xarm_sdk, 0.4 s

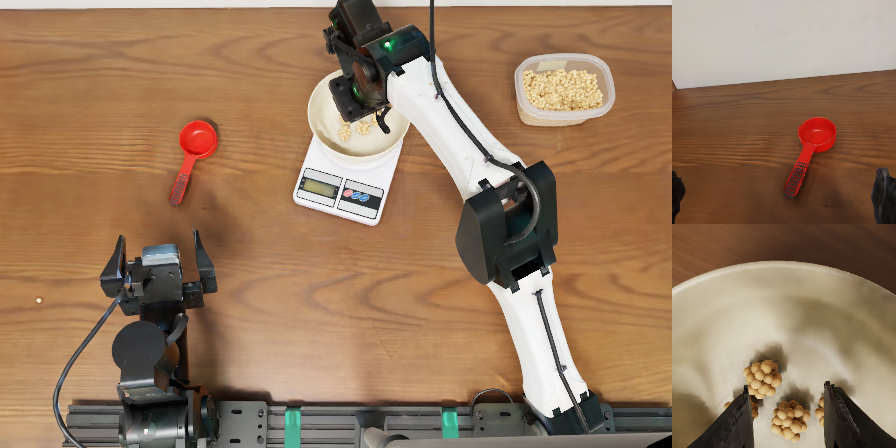R 501 19 103, 31 15 -94, 44 -90 0, 31. L 238 290 177, 98 18 -13, 15 -97 -17, 90. Camera 22 43 905, 32 1 -95, 1 -100 -1
right.set_servo_cartesian([501.4, 19.2, 102.8, 179.9, -20.3, 25.9])
right.set_gripper_position(291)
left.set_servo_cartesian([237.8, 289.6, 177.5, -127.6, -77.5, -42.7])
left.set_gripper_position(850)

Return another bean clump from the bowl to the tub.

right.set_servo_cartesian([491.2, 24.3, 86.5, 179.6, -18.2, 26.6])
right.set_gripper_position(296)
left.set_servo_cartesian([237.9, 289.4, 177.5, -127.5, -77.6, -42.9])
